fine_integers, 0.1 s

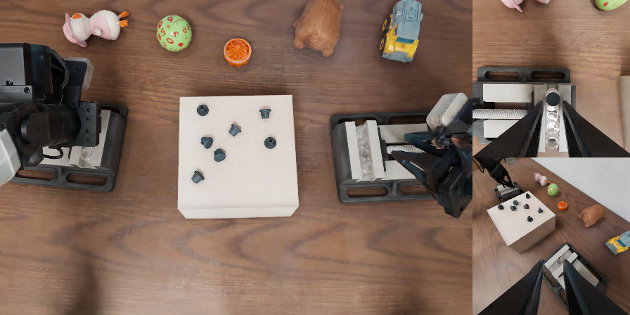R 313 -216 203, 49 62 -61, 78 -63 0, 27. L 388 255 75, 40 -5 -92, -6 -100 3, 27. Camera 151 -2 712, 27 1 -96, 3 -100 -1
31290,-21617,20302,-22767,-10860,-11134,2694,38773,25533,7493,30367,-773,6299,2738

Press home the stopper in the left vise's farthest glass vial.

31304,-21610,20317,-22753,-10866,-11112,2722,38962,25412,8465,30719,-813,4835,2700
